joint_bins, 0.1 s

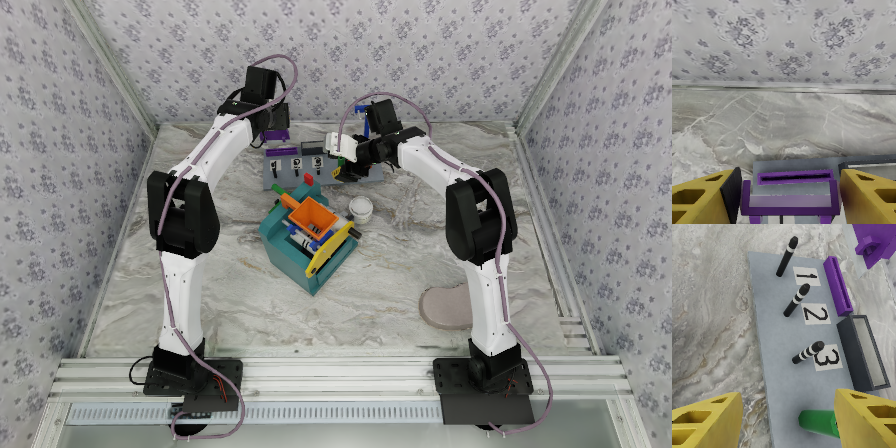R joints 23 129 105 -27 -32 -59, 494 -1 125, 29 70 -65, 94 -7 33, 46. L joints -17 132 122 -33 -13 -12, 609 171 178, 74 2 -67, 4 -100 1, 49. Camera -112 -3 855, 50 1 -86, 0 -100 -1

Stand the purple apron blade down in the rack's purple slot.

128 128 128 128 128 128 126 128 129 127 129 127 128 19
